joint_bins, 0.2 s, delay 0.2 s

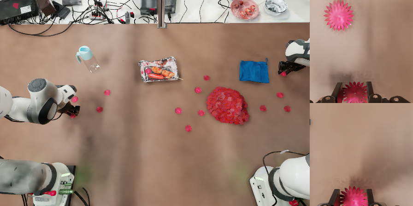R joints -16 35 -2 -109 3 144 -18, 602 -714 33, 0 2 -100, -6 -100 -2, 37. L joints -2 2 -5 -167 3 168 -10, 332 490 36, -1 0 -100, 1 -100 0, 34. Camera -2 4 1070, 36 3 -93, 2 -100 -2

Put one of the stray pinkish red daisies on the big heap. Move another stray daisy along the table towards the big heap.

139 115 129 108 126 134 142 0 117 139 118 145 132 121 103 0
